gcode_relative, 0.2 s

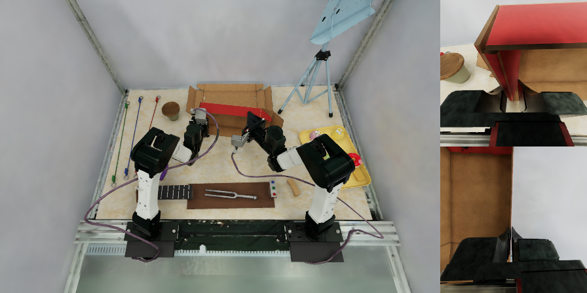R 440 -80 170, 79 61 -3, 3 1 100, 3. L 488 122 58, 97 -17 -18, -17 -99 -1, 22. Camera -162 0 960, 50 4 -87, 1 -100 -4

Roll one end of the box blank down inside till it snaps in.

T1 G91 G1 X0.5 Y0.1 Z0.2 A0.0 B0.0 C0.0 S0.0
T2 G91 G1 X0.0 Y-0.1 Z-0.3 A0.0 B0.2 C0.0 S19.6
